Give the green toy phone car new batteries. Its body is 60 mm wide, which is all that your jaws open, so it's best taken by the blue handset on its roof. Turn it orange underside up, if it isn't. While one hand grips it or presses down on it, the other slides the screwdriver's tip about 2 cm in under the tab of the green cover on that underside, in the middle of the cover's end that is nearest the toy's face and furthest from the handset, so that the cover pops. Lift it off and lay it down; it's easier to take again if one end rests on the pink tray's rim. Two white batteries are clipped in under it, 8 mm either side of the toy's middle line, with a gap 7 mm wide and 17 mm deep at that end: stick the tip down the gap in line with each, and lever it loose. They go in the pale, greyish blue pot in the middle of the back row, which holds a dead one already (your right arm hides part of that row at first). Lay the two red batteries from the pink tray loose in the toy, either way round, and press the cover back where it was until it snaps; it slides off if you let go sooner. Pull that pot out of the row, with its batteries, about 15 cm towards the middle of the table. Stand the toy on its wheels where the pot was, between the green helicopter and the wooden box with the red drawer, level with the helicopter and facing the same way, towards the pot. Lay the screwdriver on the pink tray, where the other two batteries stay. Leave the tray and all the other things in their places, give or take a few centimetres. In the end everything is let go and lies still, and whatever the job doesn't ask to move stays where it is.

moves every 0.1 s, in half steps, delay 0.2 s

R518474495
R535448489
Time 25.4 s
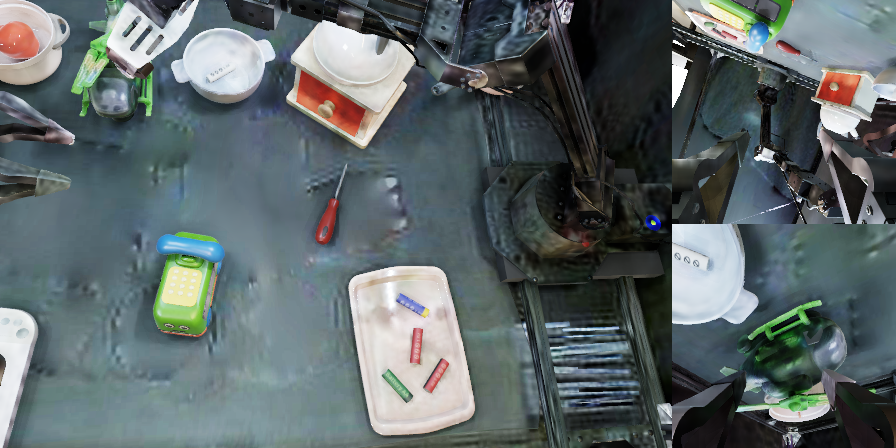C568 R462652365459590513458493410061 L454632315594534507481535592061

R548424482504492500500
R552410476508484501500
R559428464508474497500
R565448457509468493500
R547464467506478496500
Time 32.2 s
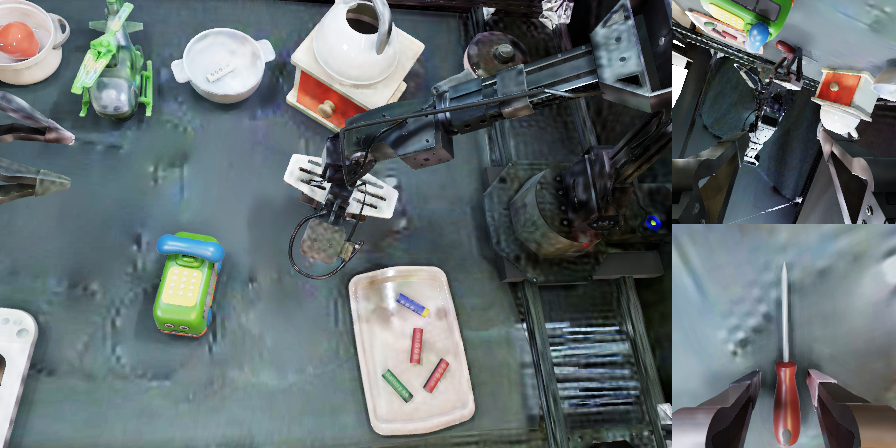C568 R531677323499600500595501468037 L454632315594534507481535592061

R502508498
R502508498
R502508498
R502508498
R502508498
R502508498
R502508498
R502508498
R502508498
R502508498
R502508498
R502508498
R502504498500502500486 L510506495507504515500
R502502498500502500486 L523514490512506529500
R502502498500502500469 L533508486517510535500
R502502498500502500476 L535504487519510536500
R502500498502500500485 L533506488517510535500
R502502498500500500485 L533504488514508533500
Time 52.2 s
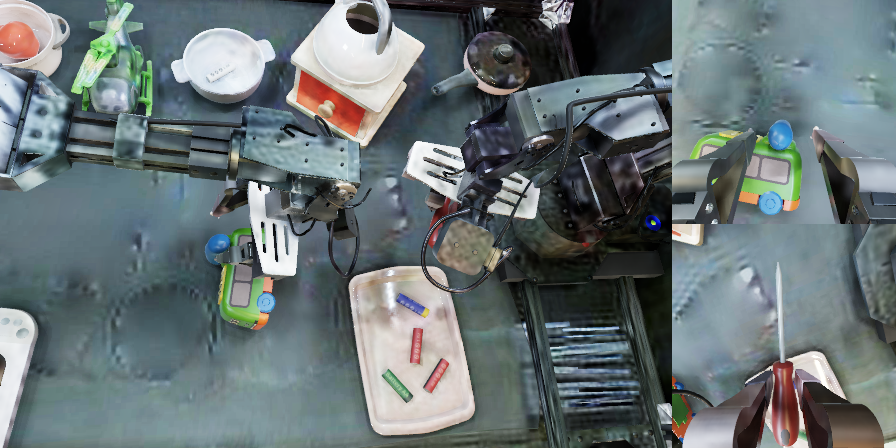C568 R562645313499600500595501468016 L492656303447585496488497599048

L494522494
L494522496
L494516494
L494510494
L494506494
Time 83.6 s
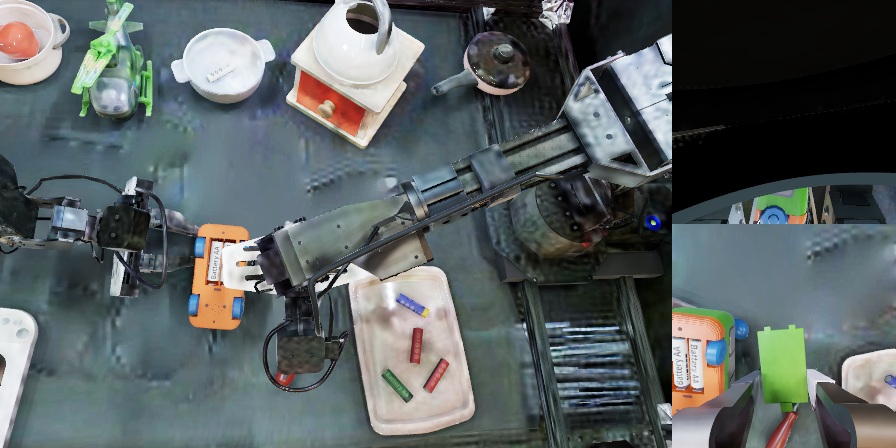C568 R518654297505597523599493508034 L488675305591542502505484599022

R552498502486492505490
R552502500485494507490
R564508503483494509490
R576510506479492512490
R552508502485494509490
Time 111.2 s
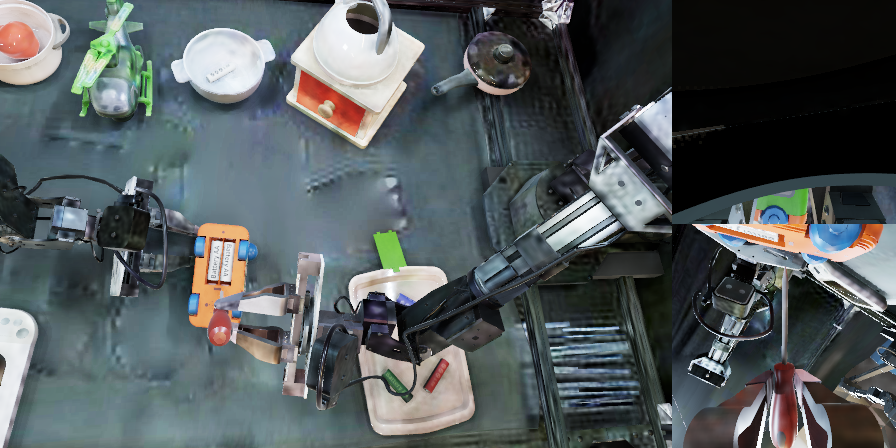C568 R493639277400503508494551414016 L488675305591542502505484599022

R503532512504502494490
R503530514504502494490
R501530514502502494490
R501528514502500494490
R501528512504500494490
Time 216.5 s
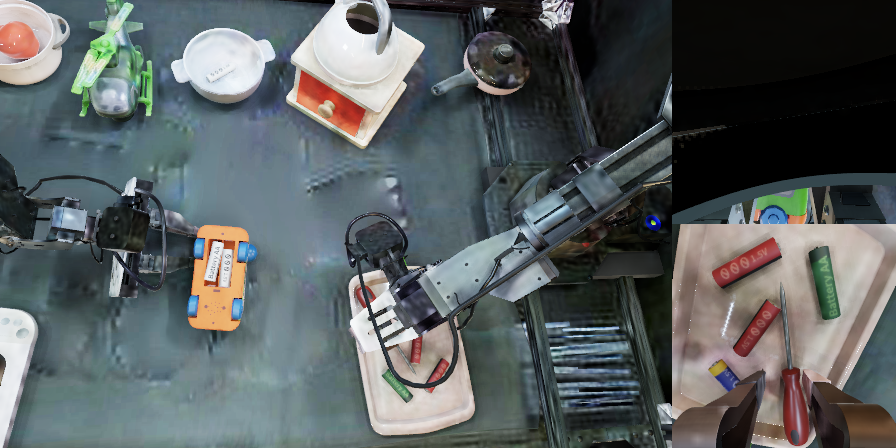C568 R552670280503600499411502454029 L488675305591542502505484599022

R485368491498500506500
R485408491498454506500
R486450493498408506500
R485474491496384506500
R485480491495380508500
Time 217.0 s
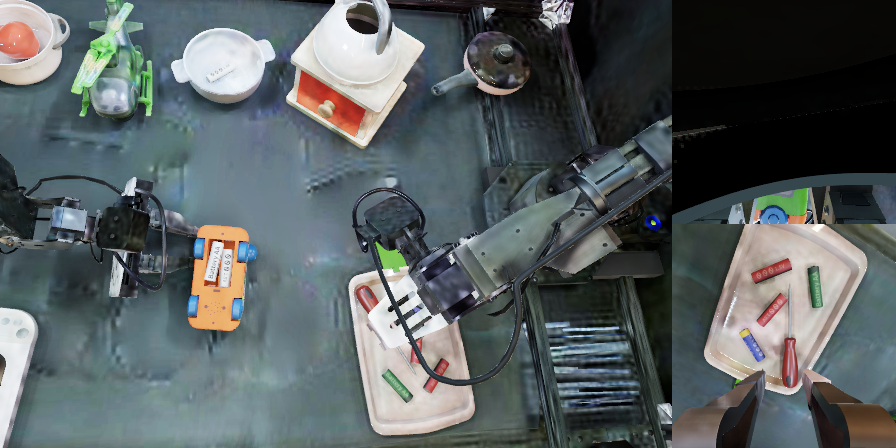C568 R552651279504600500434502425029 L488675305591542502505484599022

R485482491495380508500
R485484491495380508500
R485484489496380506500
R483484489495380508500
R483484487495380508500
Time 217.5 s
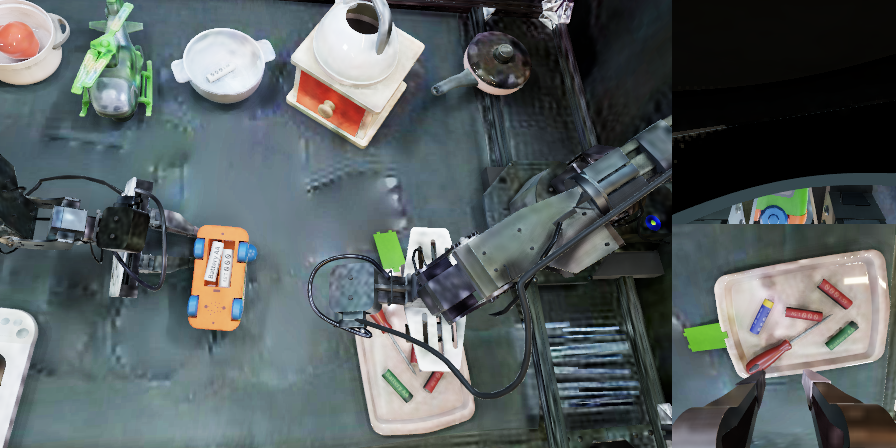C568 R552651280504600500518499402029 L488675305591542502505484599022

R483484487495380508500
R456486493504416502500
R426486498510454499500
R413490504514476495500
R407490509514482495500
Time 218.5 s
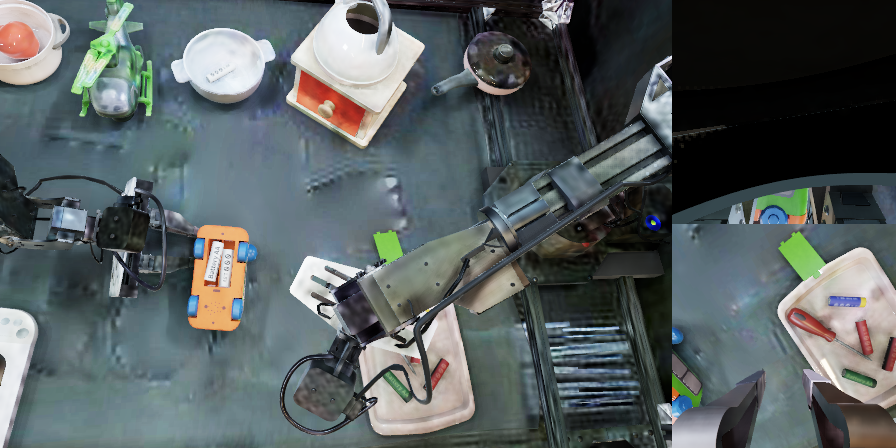C568 R528650283509597520591500460029 L488675305591542502505484599022

R431486507508490501500
R431484509508490501500
R421486510510486501500
R409486513512484499500
R409484515510486501500
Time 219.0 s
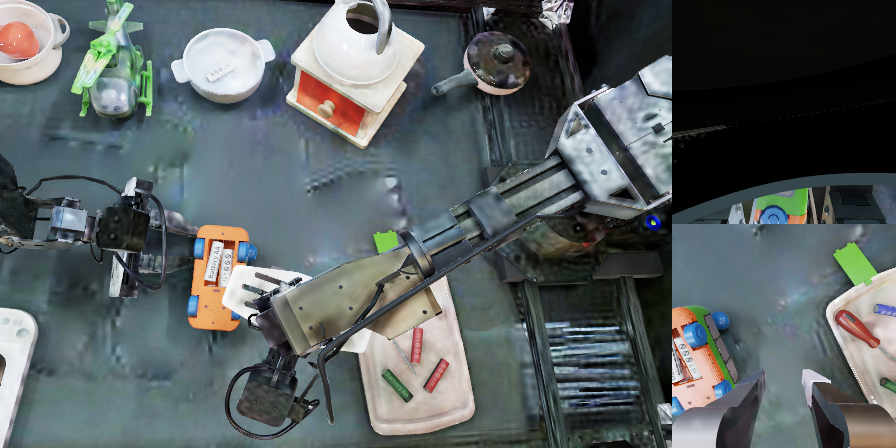C568 R513651286511594531596499472029 L488675305591542502505484599022

R417484514508490505500
R427482513506494506500
R439482509503496508500
R455480507501498508500
R464484505499498508500
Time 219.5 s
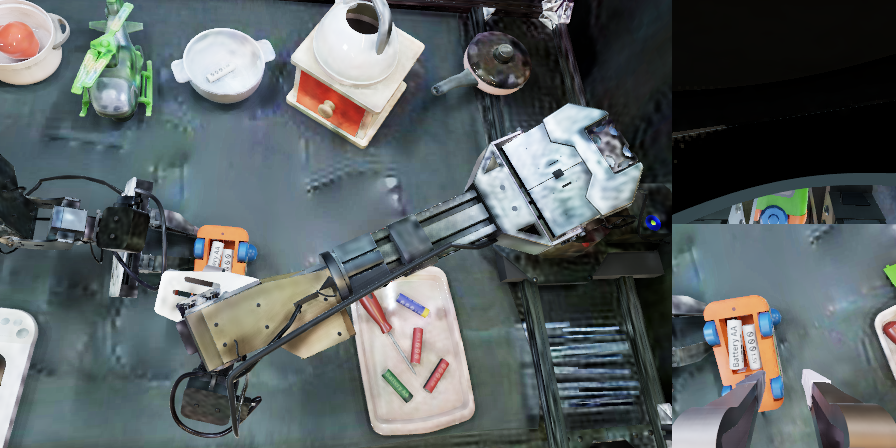C568 R500651288510592538598499479029 L488675305591542502505484599022

R465488505499498508500
R467488506499500508500
R469488506499500508500
R472486504499500508500
R474488504500500506500
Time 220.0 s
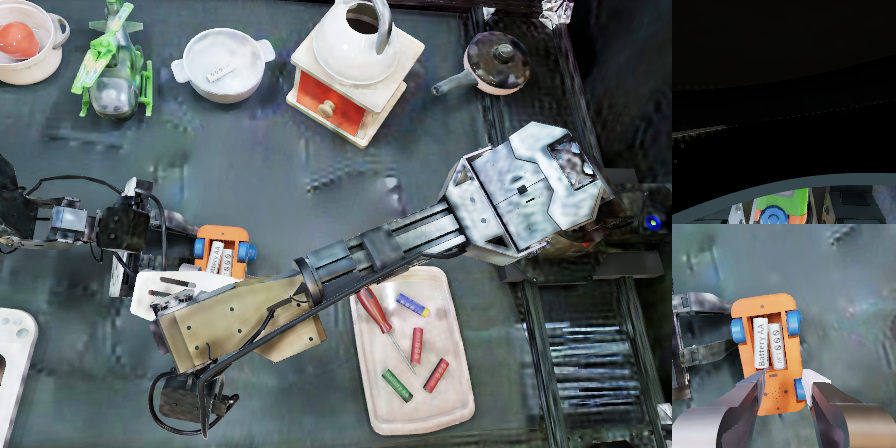C568 R495652289508591540598500481029 L488675305591542502505484599022

R472486504497500508500
R475484506497500508500
R482482505497500508500
R486480503497500508500
R488478501497502508500
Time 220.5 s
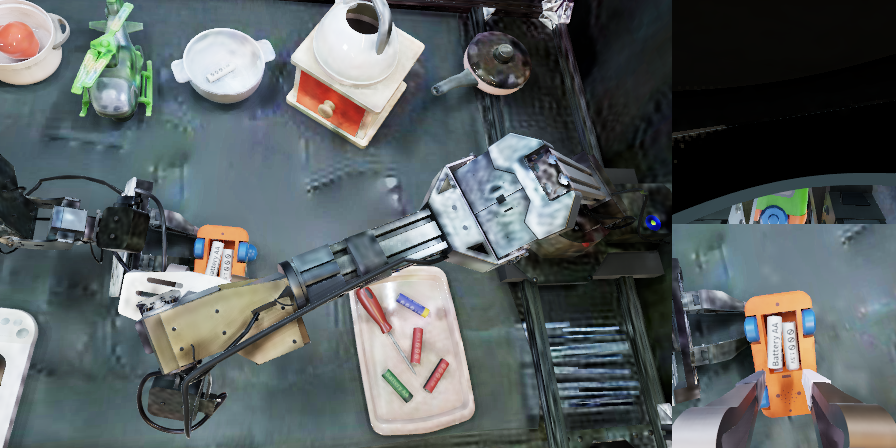C568 R492654289507591541598500482029 L488675305591542502505484599022

R488480501498502506500
R488478501497502508500
R492484503
R494488502
R496490502
R498490500
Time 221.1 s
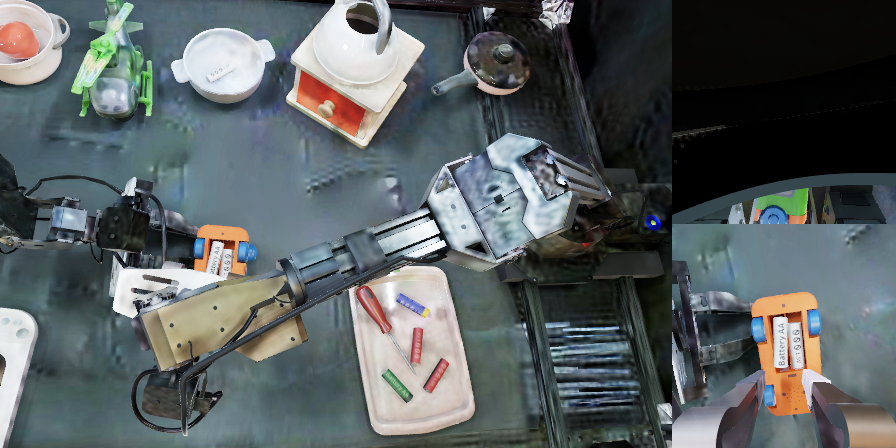C568 R491653290506591540598502482029 L488675305591542502505484599022

R498492500
R500492498
R500492498
R500492500
R500492498
R500494500
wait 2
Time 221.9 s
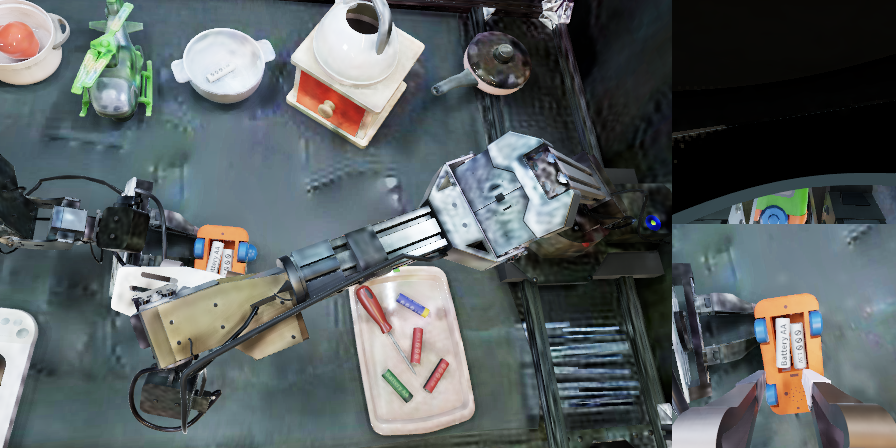C568 R491652290505592540598503482029 L488675305591542502505484599022

hold
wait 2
R500510504
R500518506
R501526508
R503530510
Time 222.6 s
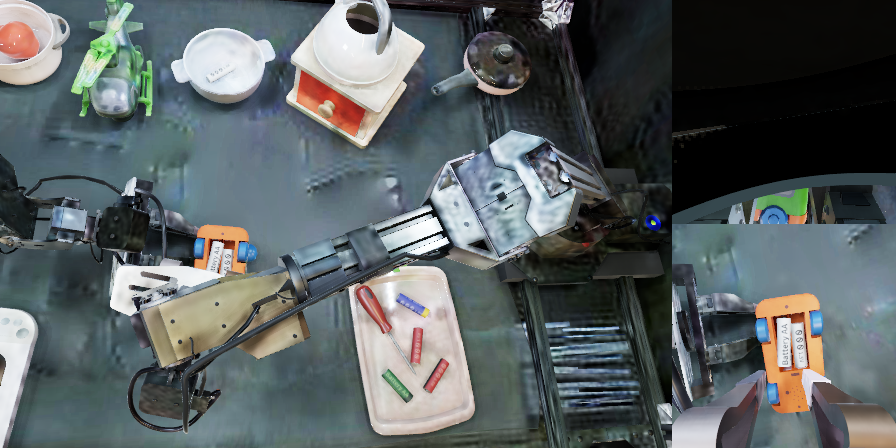C568 R490652290504592540598504482029 L488675305591542502505484599022

R503522508
R503520508
R504520506
R503520508
R505520508
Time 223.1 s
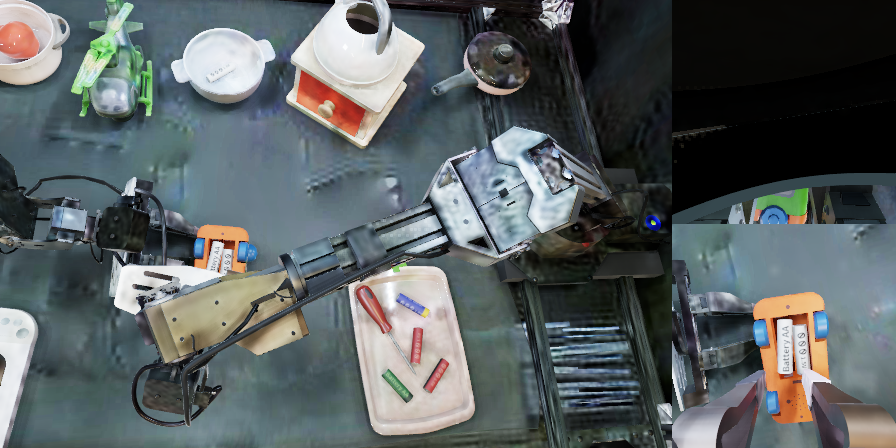C568 R490656291504592540598504482029 L488675305591542502505484599022

R505518508
R504518506
R504514504
R504510502
R504508504500500496471
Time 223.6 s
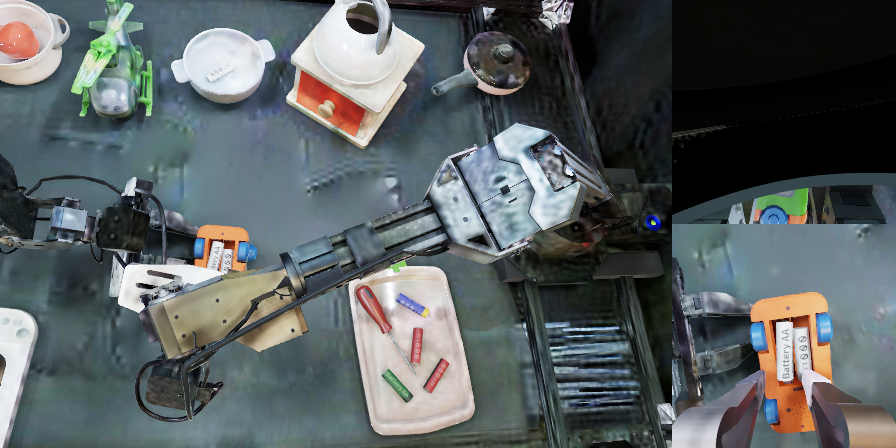C568 R490658292503592540598504482029 L488675305591542502505484599022

R504508504500500496471
R504508504500500496484
R502508504500500498488
R502508504500500498488
R502506504500500498488
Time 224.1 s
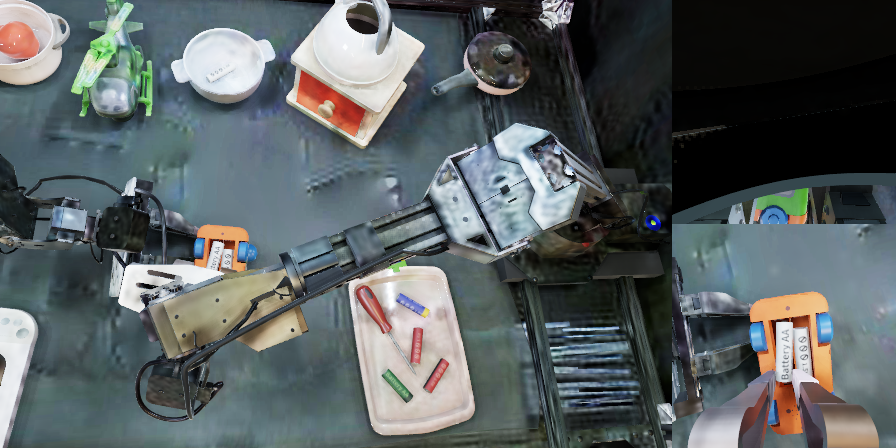C568 R490658292504592540598504482013 L488675305591542502505484599022

R504506502
R502506502
R502506504
R502506502
R502506502
R502506502
R502506502
R500504502
R500504502
R500504502
R502504502
R502504502
R500504502
hold
R500504502
R502504502
R500504502
R498472494
R499442488
R499428518494498496490
R494428548490492495490
R491442571486494499490
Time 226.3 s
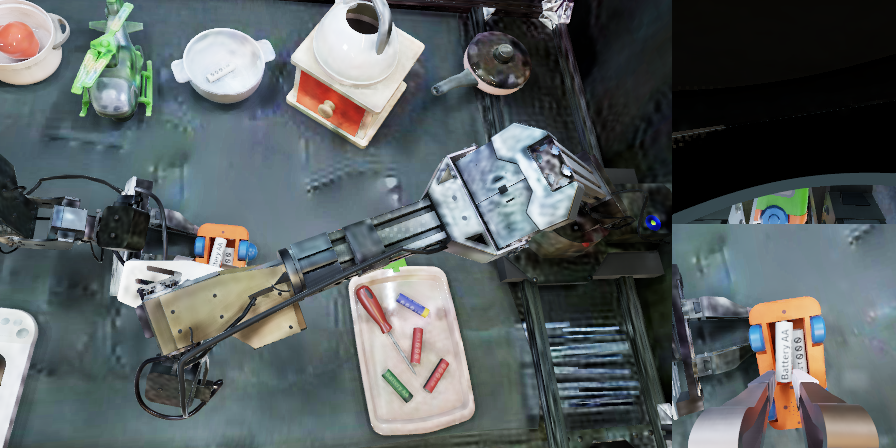C568 R492653294509592539598497483012 L488675305591542502505484599022

R490444575486496503490
R495454568486494503490
R495462562486492503490
R495468562486490505490
R495470564486490505490
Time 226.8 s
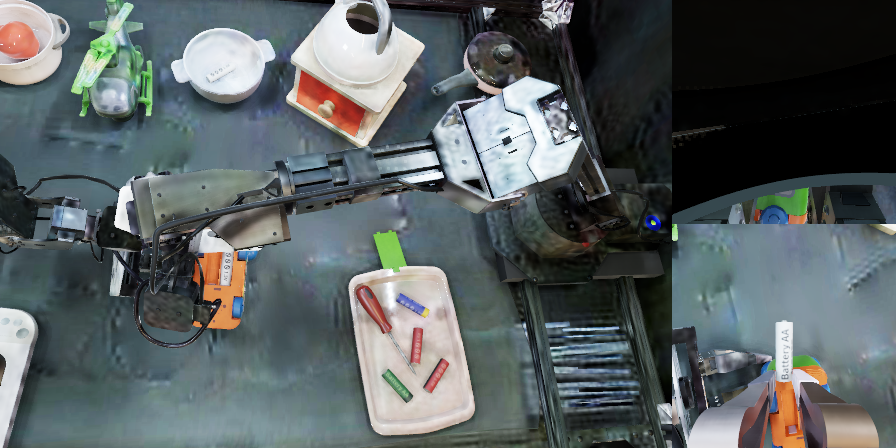C568 R491649312513594531599492485012 L488675305591542502505484599022

R495472568486492505490
R495474568485492507490
R493474566487492507490
R493474566487492509490
R493474566489492511490
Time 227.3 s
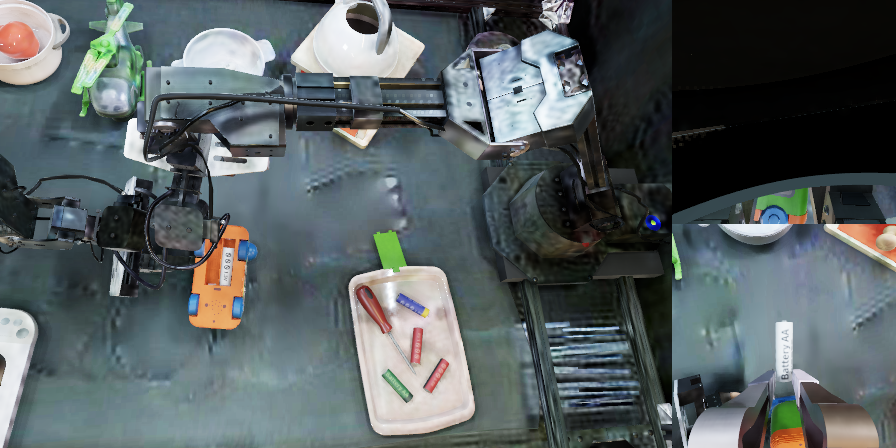C568 R491649331513597520599489491012 L488675305591542502505484599022

R491472566489494513490
R491474568489492513490
R491476568489492513490
R491476566491492513490
R491484566491492513490
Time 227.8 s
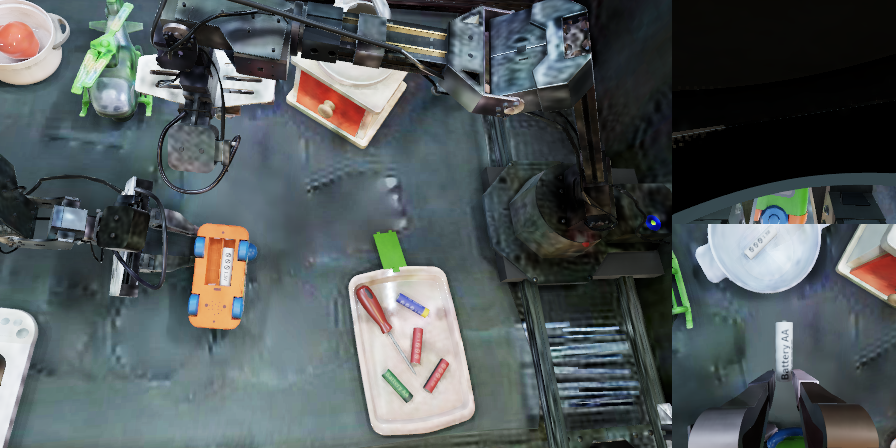C568 R491649348509599512600492495012 L488675305591542502505484599022

R489490565493490514490
R485496563493490514490
R486516557493490510490
R484536553491488507490
R483542545492488505490
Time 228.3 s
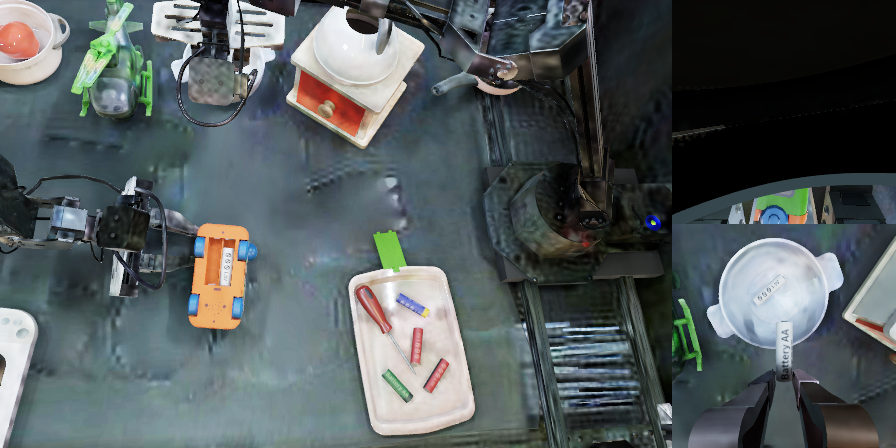C568 R491651365503600505600497500012 L488675305591542502505484599022

R482524525496492506490
R483524511498494506490
R482528501500494506490
R482536497500494504490
R488528495
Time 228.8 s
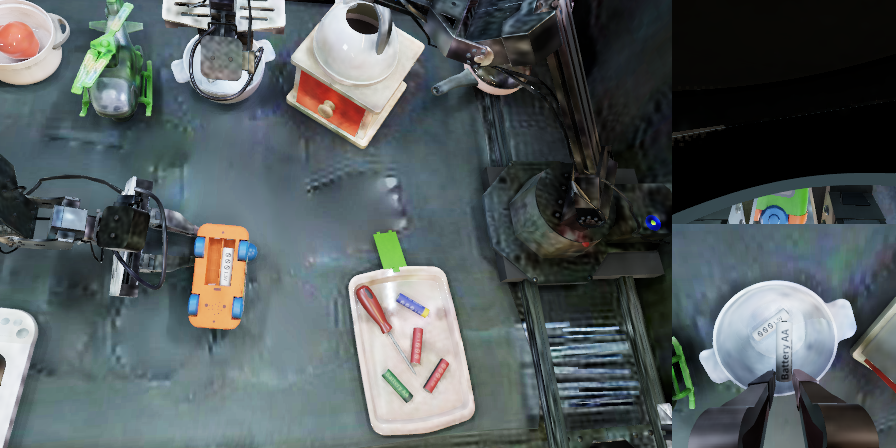C568 R490660373501600501600499504012 L488675305591542502505484599022

R490524493
R491520491
R489520489
R489516489
R489516489
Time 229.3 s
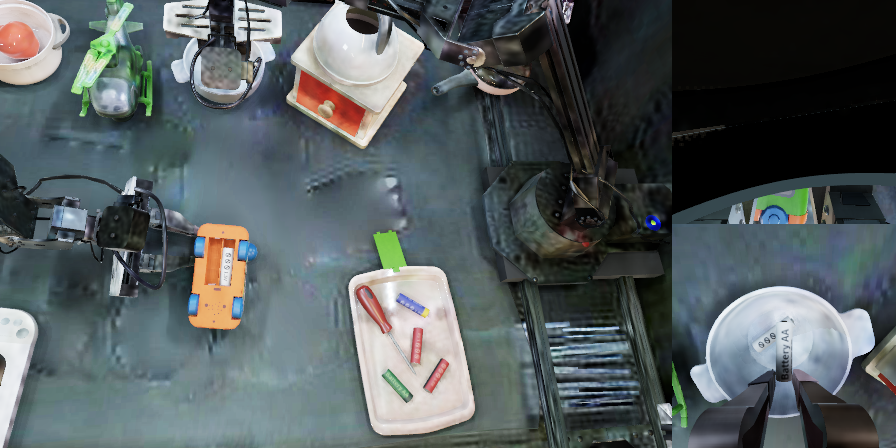C568 R490665374501600501600499504012 L488675305591542502505484599022

R491516489
R491516489
R491508489
R491504489
R491500489
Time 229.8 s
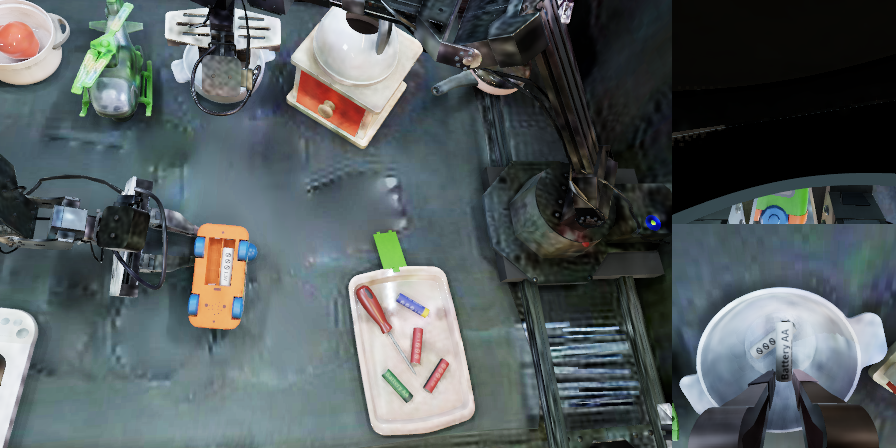C568 R490668374501600501600499504012 L488675305591542502505484599022

R491500489500496502516
R489498489500496502516
R489498489500496502512
R491498489
R491494491
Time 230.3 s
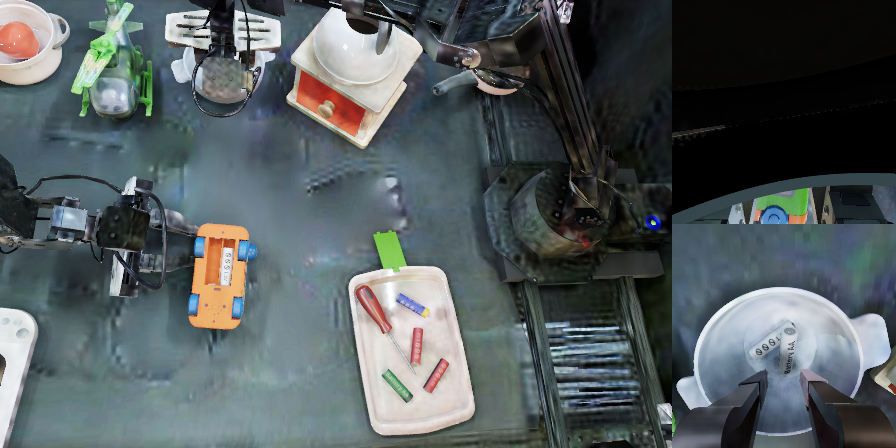C568 R490669374501600500600499505026 L488675305591542502505484599022

R490494493
R492494493
R496498496
hold
hold
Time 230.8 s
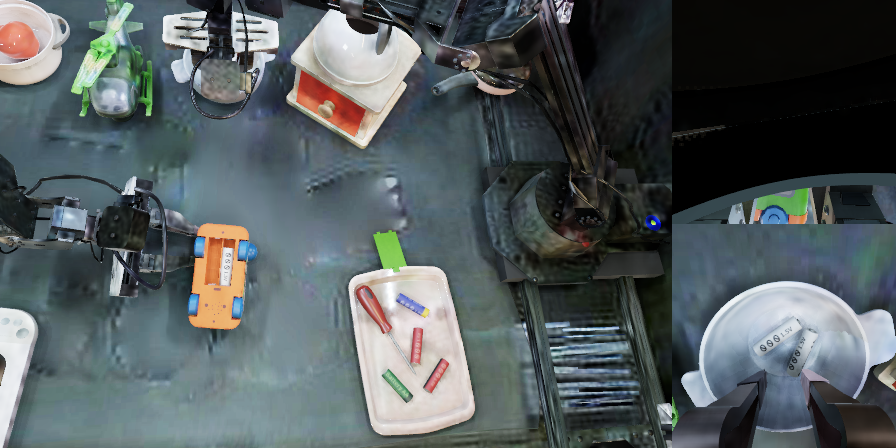C568 R489669373500600501600500506027 L488675305591542502505484599022

hold
R500468500
R500436498
R501408482504504502500
R501390466508506505500
R497382438514508507500
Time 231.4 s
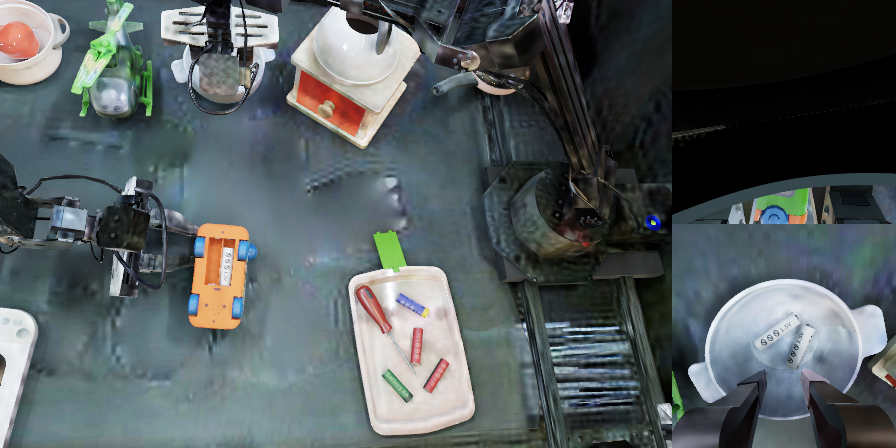C568 R490664372502600500600498505027 L488675305591542502505484599022

R498388418516508507500
R503418410514506503500
R509448410512504499500
R512464423510506497500
R512472425510504497500
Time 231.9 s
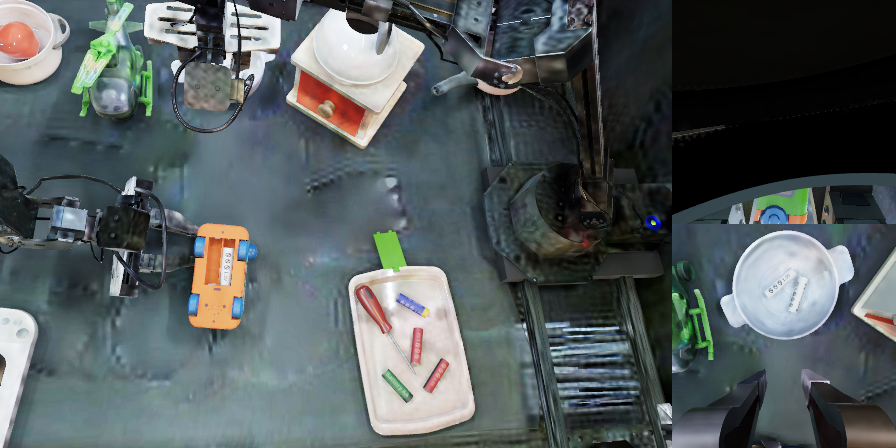C568 R489646355501600509600499500027 L488675305591542502505484599022

R512478425510504495500
R510480423510502497500
R510482419510502497500
R510482421512502499500
R510484423512502499500
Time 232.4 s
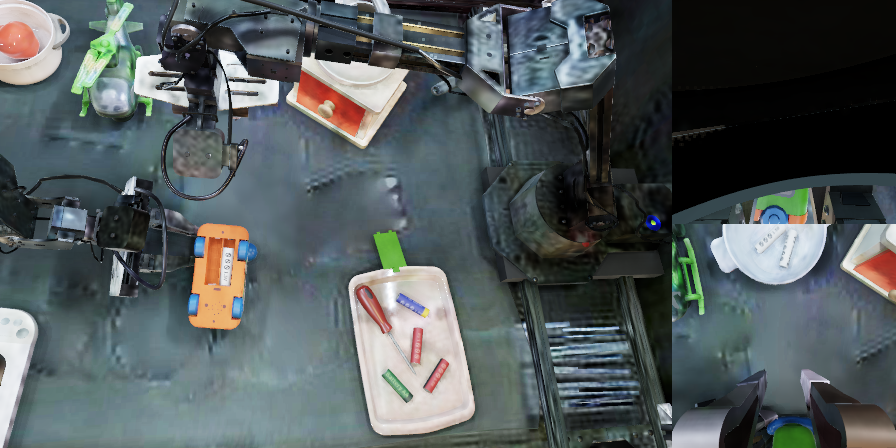C568 R491645335506598517600495497027 L488675305591542502505484599022

R510486423512500501500
R510486421512500503500
R510486423512502503500
R510488423512502503500
R508494422514504505500
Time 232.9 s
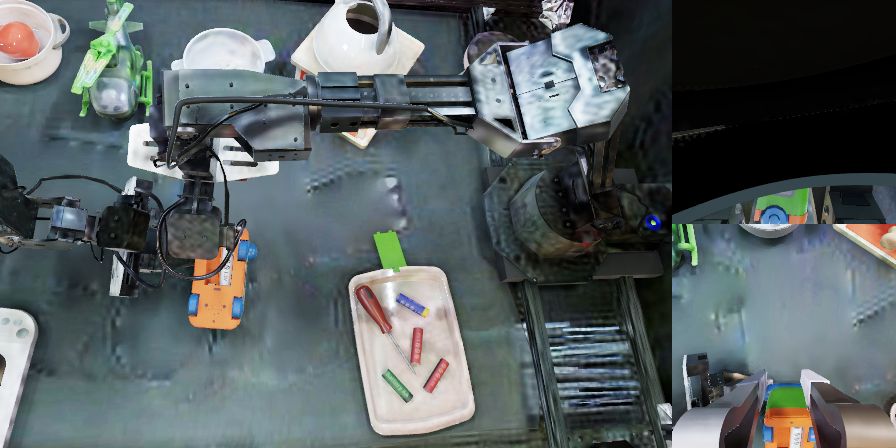C568 R492644319506597524600494496027 L488675305591542502505484599022

R504496424514504507500
R502510426514502505492
R501516434512500503492
R500516446510500501500
R501516458506500500500
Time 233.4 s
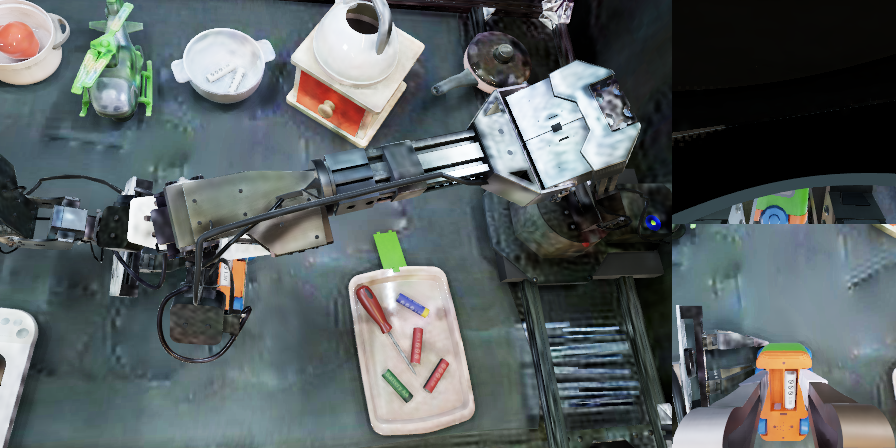C568 R494645301504594533600498495020 L488675305591542502505484599022

R500510474
R499512482504502502500
R497514486506502502500
R499518488
R499516490
